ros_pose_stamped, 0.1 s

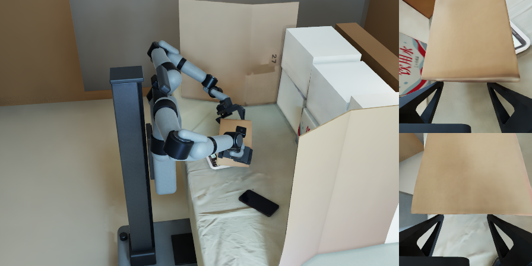R 319 -89 97, 1 66 -75, 94 -25 -22, 90. L 378 134 99, 23 -72 -66, -83 21 -51, 89. Base. Camera -60 -1545 1242, 13 81 -56, 99 -16 0
right_pose: {position: {x: 0.3190, y: -0.0893, z: 0.0970}, orientation: {x: -0.764, y: -0.540, z: -0.207, w: 0.287}}
right_gripper: {position: 0.0897}
left_pose: {position: {x: 0.3782, y: 0.1345, z: 0.0990}, orientation: {x: 0.487, y: -0.771, z: 0.398, w: 0.105}}
left_gripper: {position: 0.0894}
base: {forward: 0.0000, left: 0.0000, turn_left: 0.000}

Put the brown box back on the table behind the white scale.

right_pose: {position: {x: 0.3216, y: -0.0895, z: 0.1090}, orientation: {x: -0.766, y: -0.538, z: -0.208, w: 0.284}}
right_gripper: {position: 0.0900}
left_pose: {position: {x: 0.3774, y: 0.1331, z: 0.1084}, orientation: {x: 0.487, y: -0.770, z: 0.398, w: 0.105}}
left_gripper: {position: 0.0900}
base: {forward: -0.0002, left: 0.0000, turn_left: 0.000}
